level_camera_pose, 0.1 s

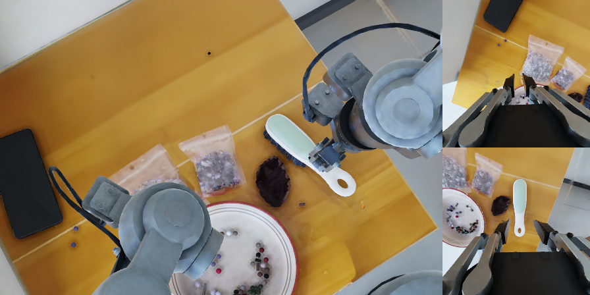R 156 1029 298, -11 99 11, 70 0 72, 53. L -119 1046 171, -18 98 11, 53 0 85, 16. Camera 1139, 0 96 28, 100 0 0
R539757325489599511570500572053 L470761293482598511553500585016

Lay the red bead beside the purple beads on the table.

R539757325489599511570500572054 L477761291486599509554501584016
